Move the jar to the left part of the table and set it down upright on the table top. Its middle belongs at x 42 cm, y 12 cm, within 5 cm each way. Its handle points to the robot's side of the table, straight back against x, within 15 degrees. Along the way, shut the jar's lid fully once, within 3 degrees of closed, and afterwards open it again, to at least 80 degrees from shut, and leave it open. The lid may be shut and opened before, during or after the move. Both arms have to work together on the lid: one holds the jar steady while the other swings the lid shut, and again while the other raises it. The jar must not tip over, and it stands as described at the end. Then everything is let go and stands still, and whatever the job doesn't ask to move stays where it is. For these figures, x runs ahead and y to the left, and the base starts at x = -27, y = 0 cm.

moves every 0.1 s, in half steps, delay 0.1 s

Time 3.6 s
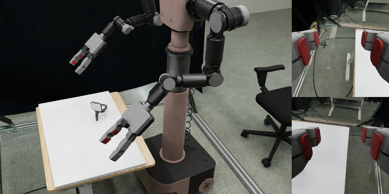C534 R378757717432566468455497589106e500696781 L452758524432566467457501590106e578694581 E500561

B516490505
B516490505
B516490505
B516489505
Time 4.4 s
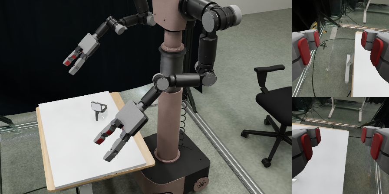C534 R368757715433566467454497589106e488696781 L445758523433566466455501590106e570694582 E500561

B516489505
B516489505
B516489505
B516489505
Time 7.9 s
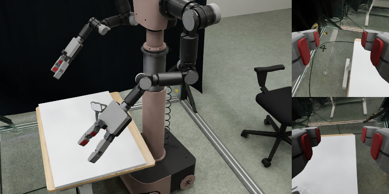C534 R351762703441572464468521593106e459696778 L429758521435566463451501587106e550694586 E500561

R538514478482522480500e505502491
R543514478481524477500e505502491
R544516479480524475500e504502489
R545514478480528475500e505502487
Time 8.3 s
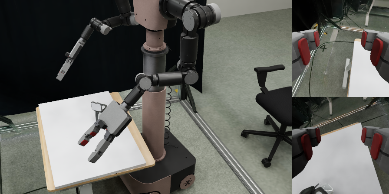C534 R360765699447576463491538592106e460697776 L429758521435566463451501587106e550694586 E500561

R548512477480530475500e505502487
R551512476480530475500e505502487
R551512479481530473500e505502487
R552510477484530472500e504500486
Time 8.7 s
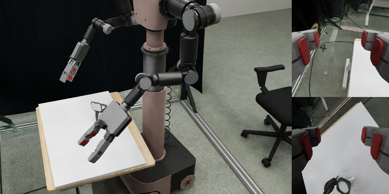C534 R371768694454581463522551583106e461697773 L429758521435566463451501587106e550694586 E500561

R552508477484534472500e505500484
R554506478483534474500e508500486
R556506479484534472500e507500488
R555506481485536470500e504500486
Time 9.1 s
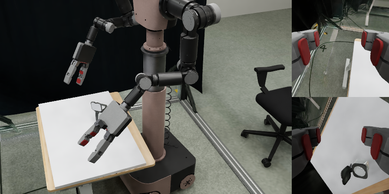C534 R383770690463585464554552566106e462697770 L429758521435566463451501587106e550694586 E500561

R555504481486536473500e506500485
R554500483487534474500e508500486
R553500484489534475500e506500485
R551498483489536475500e506500485
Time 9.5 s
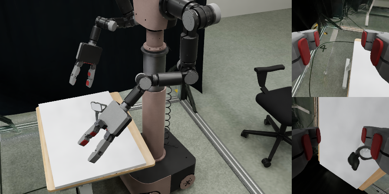C534 R395771686470588464580544542106e464697767 L429758521435566463451501587106e550694586 E500561

R552498486489534475500e506500485
R548496489491532476500e505498487
R547496490492532477500e502498485
R545494489494532478500e502498485
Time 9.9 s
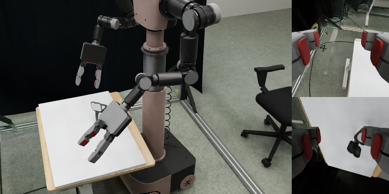C534 R406770683477591465594529515106e465697764 L429758521435566463451501587106e550694586 E500561

R543494490496530479500e503498483
R539494493497528482500e505498487
R536492493496528484500e506498490
R534492494496526484500e505498491
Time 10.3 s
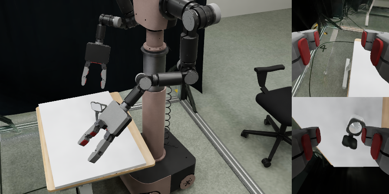C534 R415769682483593466599515492106e466697761 L429758521435566463451501587106e550694586 E500561

R530494496497524485500e503498490
R527494497498522487500e503498490
R525494496499518490500e502498492
R520494498499516490500e501498494
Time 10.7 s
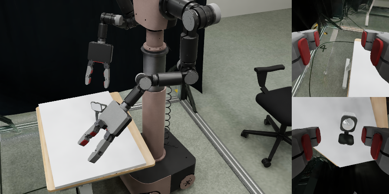C534 R421767681487594467597505475106e467696759 L429758521435566463451501587106e550694586 E500561

R517496498498512492500e501498494
R513496498499510495500e502500497
R509498501500508496500e499500495
R504498500e499500495
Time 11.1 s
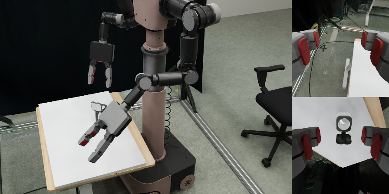C534 R424767682489594468594500467106e467696758 L429758521435566463451501587106e550694586 E500561

Re499500497
hold
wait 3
R498504496e498500496
R495512485e495500497
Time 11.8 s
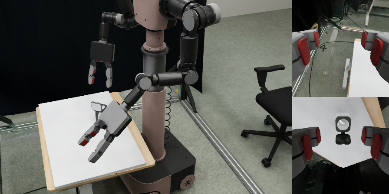C534 R424767681489594468594500467106e467696758 L429758521435566463451501587106e550694586 E500561

R492524474500500504500e490500497
R487536467500498507500e488500497
R487550462501496505500e482500494
R488560461e480500495
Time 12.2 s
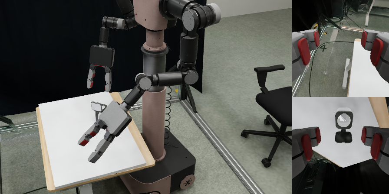C534 R422774673486593467595503468106e464696757 L429758521435566463451501587106e550694586 E500561

R491570464501498503500e480500495
R494578471e480500498
R500584479e478500499
R503586490e478498499
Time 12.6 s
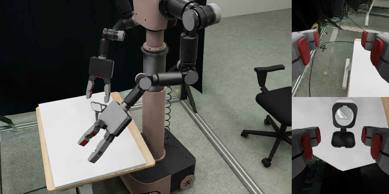C534 R421791666485593467595504468106e460696756 L429758521435566463451501587106e550694586 E500561

R504584500501500498500e480498498
R505580507501500494500e481498496
R506570513501502494500e481498496
R505556515e485498498
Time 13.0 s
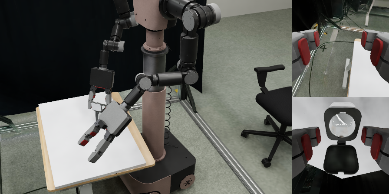C534 R422808667488594467594501467106e456695755 L429758521435566463451501587106e550694586 E500561

R504540514502502497500e489498498
R501524510e495498497
R500508504e499500502
hold
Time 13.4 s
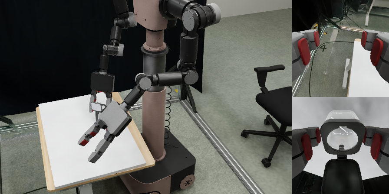C534 R423814669489594468594499466106e454695754 L429758521435566463451501587106e550694586 E500561

hold
hold
hold
R502500504500500500460
R506500506500500500460
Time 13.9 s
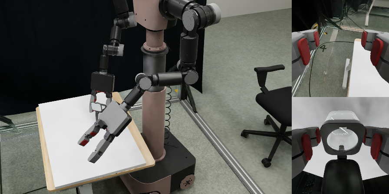C534 R422814669489594468594499466075e454695755 L429758521435566463451501587106e550694586 E500561

R504500505500500500460
R501500503500500500460
R500500500500500500460
R500500500500500500460
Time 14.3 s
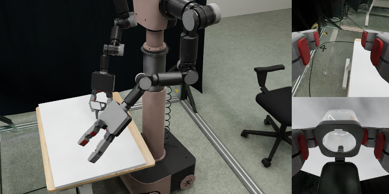C534 R423814670489594468594499466057e454695755 L429758521435566463451501587106e550694586 E500561

R500500500500500500460
hold
R500498500
R500494500
R500488500
